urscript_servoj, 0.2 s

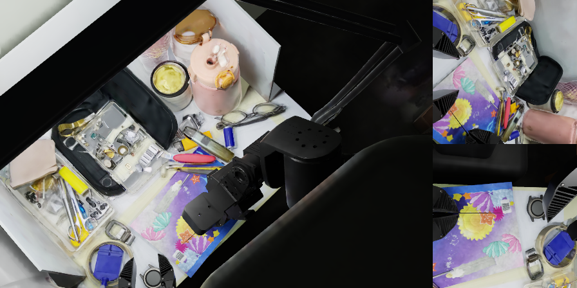R joints 8 -23 43 -104 43 35 58, 218 -32 48, 0 42 -91, 100 -2 -1, 2. L joints 2 56 -72 -107 34 -6 30, 230 111 95, 65 -44 -62, -56 -83 0, 41. Camera 144 26 1007, 17 -16 -97, -68 -74 0
servoj([0.1329, -0.4009, 0.7432, -1.8228, 0.7433, 0.6032, 1.0052]) # right
rq_move(251) # right
servoj([0.0305, 0.9725, -1.2527, -1.8647, 0.5892, -0.0980, 0.5316]) # left
rq_move(143) # left

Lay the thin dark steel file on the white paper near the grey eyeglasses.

servoj([0.1342, -0.4002, 0.7433, -1.8280, 0.7431, 0.6019, 1.0082]) # right
rq_move(255) # right
rq_move(142) # left
